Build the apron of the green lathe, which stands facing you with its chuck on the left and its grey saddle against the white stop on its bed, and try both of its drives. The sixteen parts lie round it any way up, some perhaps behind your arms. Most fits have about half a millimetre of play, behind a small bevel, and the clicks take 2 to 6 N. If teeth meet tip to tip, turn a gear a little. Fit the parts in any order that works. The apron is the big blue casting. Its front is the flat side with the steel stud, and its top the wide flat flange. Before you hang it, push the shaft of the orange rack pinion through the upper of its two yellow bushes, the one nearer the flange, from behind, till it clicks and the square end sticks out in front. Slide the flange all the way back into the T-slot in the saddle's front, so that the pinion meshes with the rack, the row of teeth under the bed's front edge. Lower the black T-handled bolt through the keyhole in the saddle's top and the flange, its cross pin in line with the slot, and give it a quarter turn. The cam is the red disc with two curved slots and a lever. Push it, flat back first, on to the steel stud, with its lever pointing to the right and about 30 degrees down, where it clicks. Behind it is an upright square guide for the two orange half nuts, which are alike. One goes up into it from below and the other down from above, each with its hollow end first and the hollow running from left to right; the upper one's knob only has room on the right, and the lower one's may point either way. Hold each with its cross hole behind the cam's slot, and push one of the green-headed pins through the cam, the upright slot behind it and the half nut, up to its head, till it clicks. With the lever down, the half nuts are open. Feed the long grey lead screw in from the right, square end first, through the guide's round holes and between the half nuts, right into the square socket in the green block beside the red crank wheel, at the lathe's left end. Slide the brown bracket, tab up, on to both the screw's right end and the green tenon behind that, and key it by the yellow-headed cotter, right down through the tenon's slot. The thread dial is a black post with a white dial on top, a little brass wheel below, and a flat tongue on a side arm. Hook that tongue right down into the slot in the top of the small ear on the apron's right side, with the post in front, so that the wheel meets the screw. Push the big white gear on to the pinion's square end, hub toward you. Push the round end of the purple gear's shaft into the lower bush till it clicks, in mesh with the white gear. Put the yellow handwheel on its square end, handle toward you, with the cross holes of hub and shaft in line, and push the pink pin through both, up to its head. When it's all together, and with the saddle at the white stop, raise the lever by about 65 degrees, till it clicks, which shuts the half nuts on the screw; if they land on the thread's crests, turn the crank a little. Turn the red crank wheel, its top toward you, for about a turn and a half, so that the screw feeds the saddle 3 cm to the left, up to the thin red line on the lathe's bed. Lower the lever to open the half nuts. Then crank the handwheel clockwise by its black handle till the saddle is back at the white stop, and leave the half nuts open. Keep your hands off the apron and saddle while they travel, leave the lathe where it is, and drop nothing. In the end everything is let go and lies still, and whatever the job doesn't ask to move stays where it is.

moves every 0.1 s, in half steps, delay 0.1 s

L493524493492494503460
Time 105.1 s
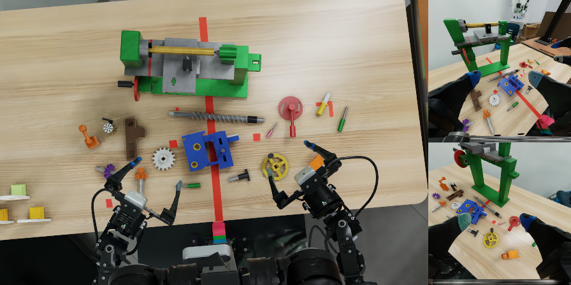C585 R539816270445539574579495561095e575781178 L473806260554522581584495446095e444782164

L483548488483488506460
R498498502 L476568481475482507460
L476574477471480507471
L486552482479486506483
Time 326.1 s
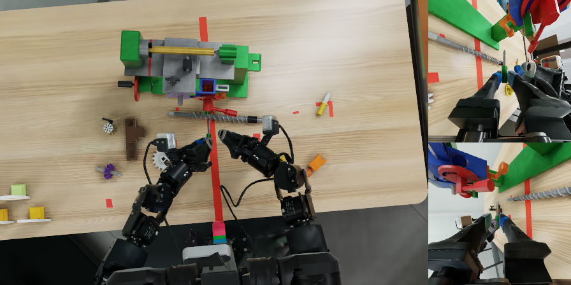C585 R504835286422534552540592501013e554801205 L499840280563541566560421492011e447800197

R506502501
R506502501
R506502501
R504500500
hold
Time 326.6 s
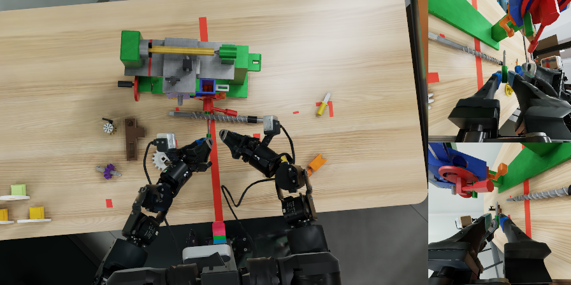C585 R504836286422534552541591501013e554801205 L499840280563541566560421492011e447800197

hold
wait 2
R509500487503494490527
R517502472506488481527
R526502458507482473516
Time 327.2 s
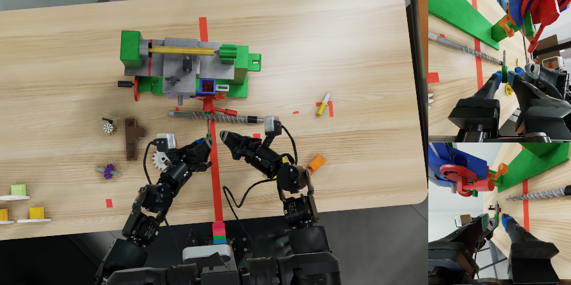C585 R507835284423538550546588504038e557800203 L499840280563541566560421492011e447800197

R527502451507480471500
R529500451509480471500
R527500449507480471500
R529500449507478469500
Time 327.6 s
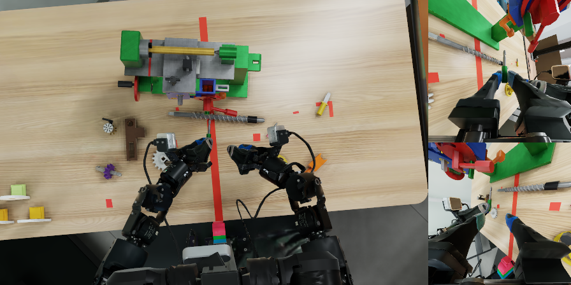C585 R512836275425550543561578514039e563798198 L499840280563541566560421492011e447800197

R527500449507478471500e527478469
R529500449507480471500e525476468
R531498451509482471500
R535500453509480469500
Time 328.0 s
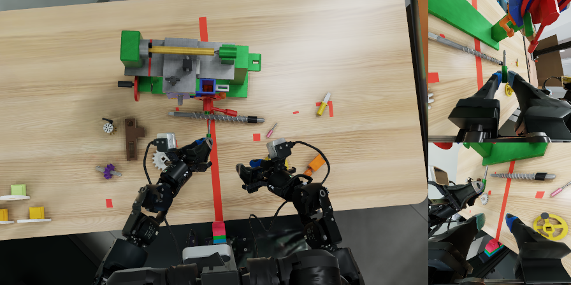C585 R518836264433565535574560529039e571792192 L499840280563541566560421492011e447800197

R535500453507480469500
R542502462507480471500
R547504471507478471500
R562512484507480471500
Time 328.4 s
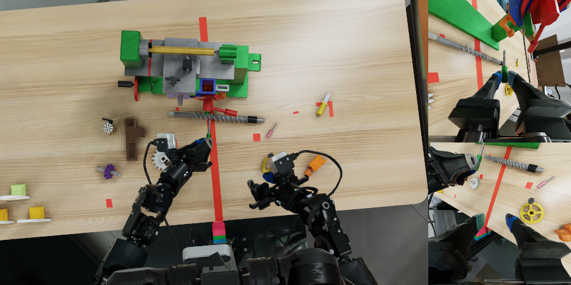C585 R527837256444577530580542543039e577786189 L499840280563541566560421492011e447800197

R571514493507480473500
R550510499504488480500
R554512504502488480500
R564516507504484478500
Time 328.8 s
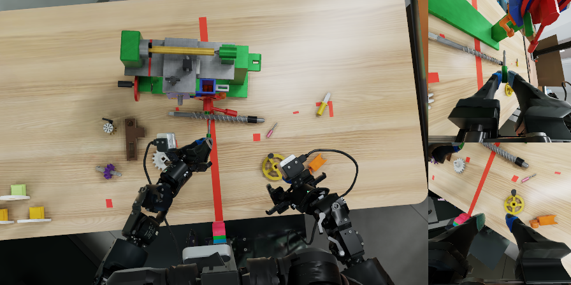C585 R536839255452584527579529553039e583781190 L499840280563541566560421492011e447800197

R564516507504488480500
R556514506502490482500
R552514505502488482500
R552512507504488482500
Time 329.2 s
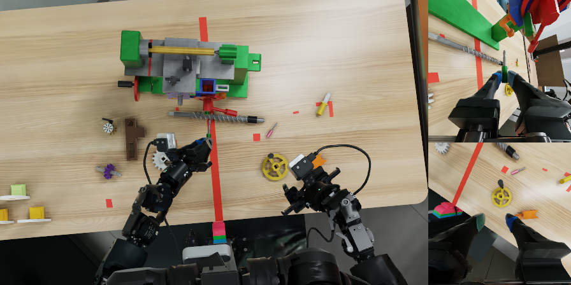C585 R547841256461589525578518560039e586778192 L499840280563541566560421492011e447800197

R540510504503492488500
R534508503503494490500
R528508501501494492500
R524506502501496492500
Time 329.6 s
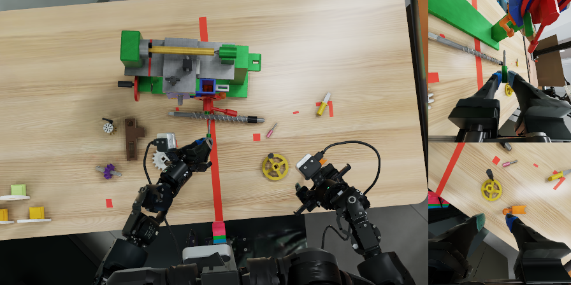C585 R554843257466591524575510565039e588775193 L499840280563541566560421492011e447800197

R520506502501496494500
R518504502501496494500
R520506502501498494500e513484511
R518504502501498494500e513484511
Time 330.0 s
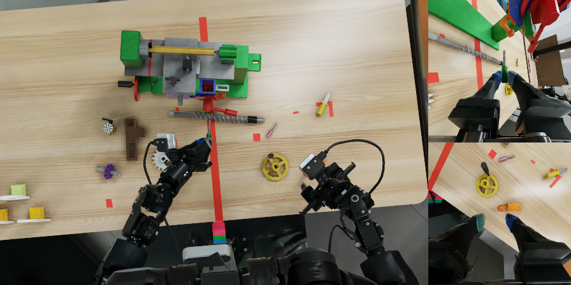C585 R558843258470592525573506568039e589774194 L499840280563541566560421492011e447800197

R514506497
R506506499
R502504498
hold
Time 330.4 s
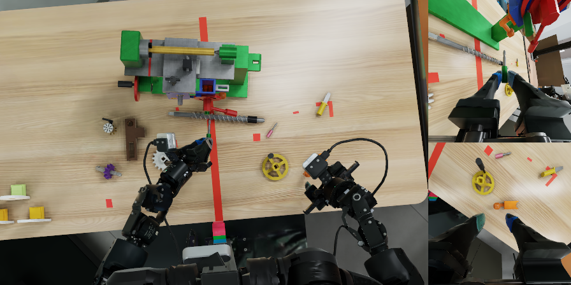C585 R560844258472593524573505568039e590773196 L499840280563541566560421492011e447800197

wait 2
R495516506
R493530511
R489532513
R491518509
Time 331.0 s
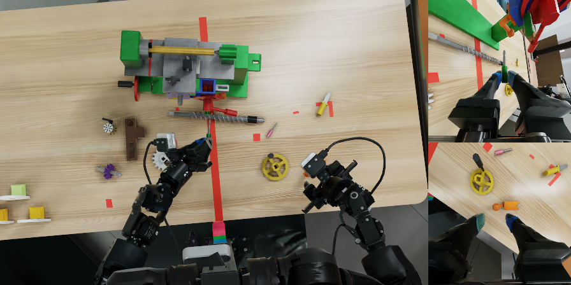C585 R560848259472593524573504568039e589775197 L499840280563541566560421492011e447800197

R491514507
R493516505
R492518503e497508512
R494514503e501504512
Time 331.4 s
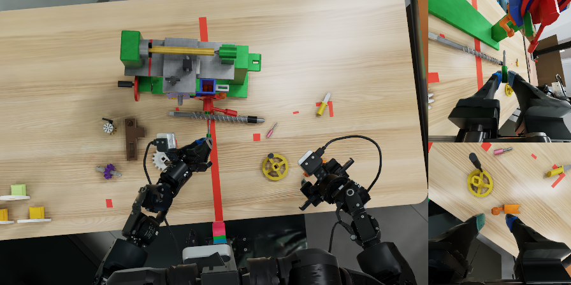C585 R558851260472593524573505568039e588778198 L499840280563541566560421492011e447800197

R495512506
R497512506
R495514506
R494510501498500500461
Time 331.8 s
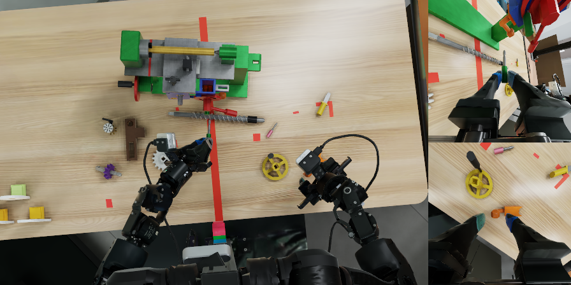C585 R558854260472593523573505568039e588779200 L499840280563541566560421492011e447800197

R496504502498500500461
R498502502500502500474
R498502500500502502483
R496502500500500502483
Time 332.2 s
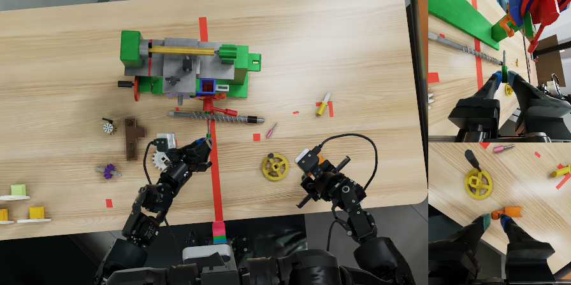C585 R557854261472593523573504568018e588778200 L499840280563541566560421492011e447799196

R498502500500500500483
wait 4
R496470500502502504490 L498472500501500510490
R494438499503504506490 L496444498504500519490
R489420507515506514490 L496412500507502525490
R485422511524508521490 L496404500505504529490
R481428504524510525490 L497408508505502531490
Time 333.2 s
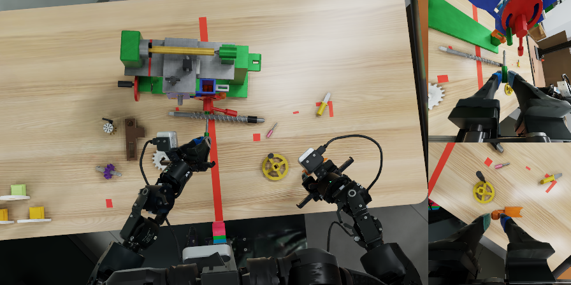C585 R555841262464588532576507564018e590773196 L497827279554551566573433492011e444798198

R482430502524512525490 L501416514505500531490
R481430504525512527490 L504442519501498530490
R479432504525512529490 L506460523499498530490e522506561
R479432504523512527490 L506480525498498524490e531510547
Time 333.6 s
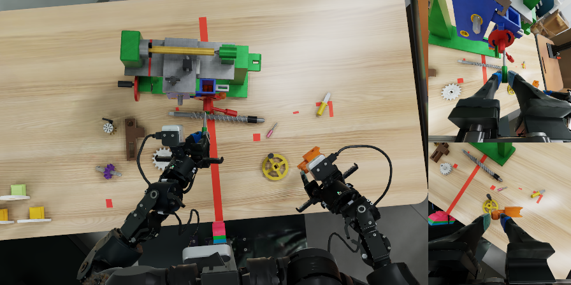C585 R552828263453573550580511559018e589768187 L496817282539563567588452494011e443798206

R477430506523512527490 L509486525497498514490
R477428506525512529490 L506496523497500506490
R477428506525512529490 L504496524
R479428506525512527490 L501500514e530512497
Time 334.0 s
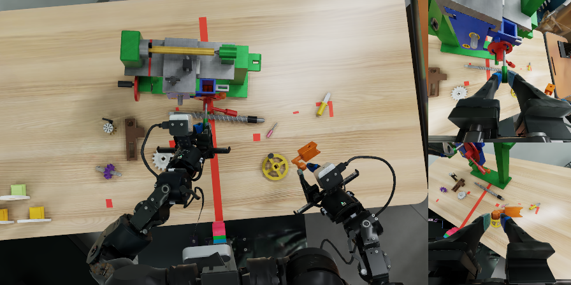C585 R549816264447557563582517554018e585767179 L497815286535566566590457495011e447799212

R479426506525512527490 L501500506e535516488
R477428506525512529490
R477428506525512531490 L500506496
R470432515517508534490
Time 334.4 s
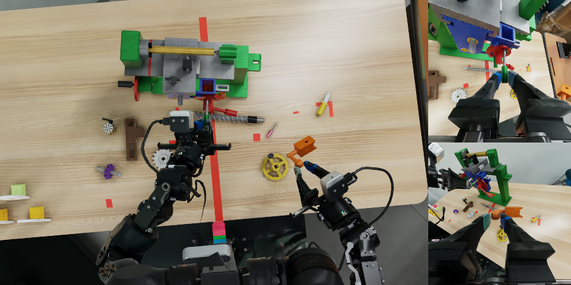C585 R545803265445535576583524550018e579768173 L498814288536565567590457494011e451800211

R463438524508504535490 Le532510485
R458456534495496532490 Le540514482
R456470540487490531490 L502504498
R456480542481486528490
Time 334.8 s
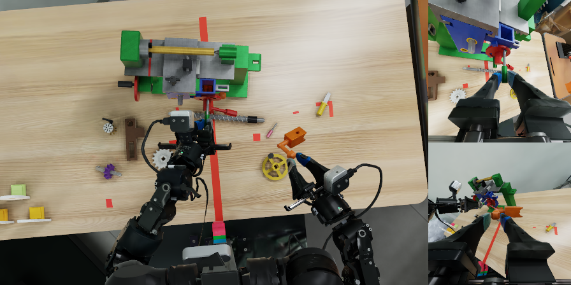C585 R540794270441521578577544546018e580771175 L498814288536565566590456494011e455802209

R457486542479486526490
R461490542479486524490 Le529508487
R461488542479486526490 Le531508487
R463488542479488526490
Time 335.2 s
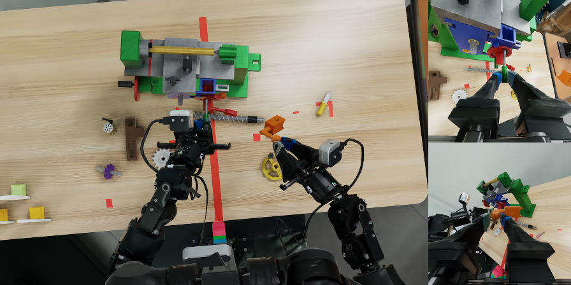C585 R532792278430520569562566543018e584777188 L497814288536565567590457494011e456802208

R463488544479488524490e399622548
R463478548483492532490
R466472553485492533490
R467478551481492530490e420548576
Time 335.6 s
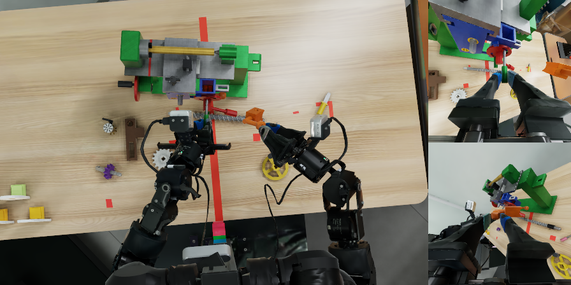C585 R524791286421518559545582535018e571794199 L498814288536565566590457494011e458802208

R465480549479492530490 Le517502496
R465482547479490528490 Le515502495
R465484545479488528490
R463484544479488530490e445504567
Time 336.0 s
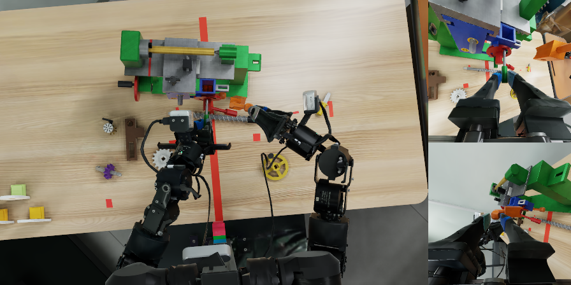C585 R517789295415511551526594523018e558800213 L498814288536565566590457494011e460803207

R463484544479490530490
R467486543479492528490
R472488537482492522490
R477488528486492519490
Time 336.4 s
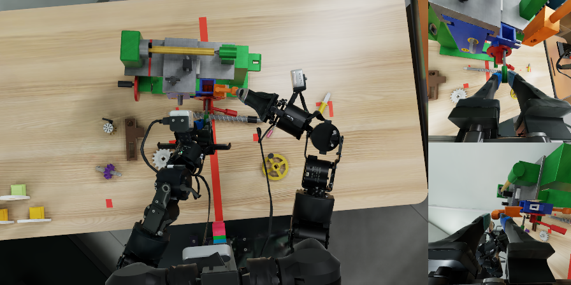C585 R510788303410502544507599509018e550800224 L498814288536565567590457494011e460803207

R484492522490494515490e462490532
R486496519493496513490e465490527
R490496517493498513490
R493498513495498508490
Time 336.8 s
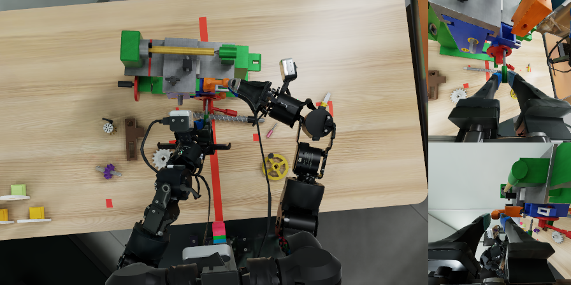C585 R506788307409496540496600500018e544798230 L498814288536566566590457494011e460803207

R497502506
R500506502
R500510500
R500510500e488498501
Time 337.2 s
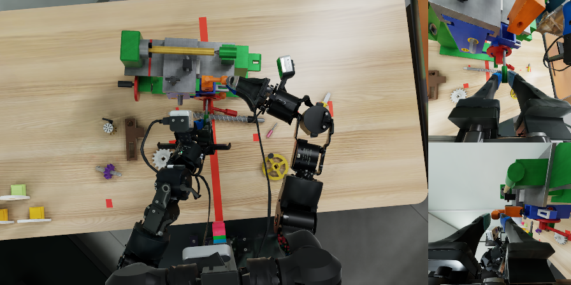C585 R506790308408496540495600499018e543798231 L498814288536566566590457494011e460803207

R502504500e488498503
hold
R504494502
R502494502
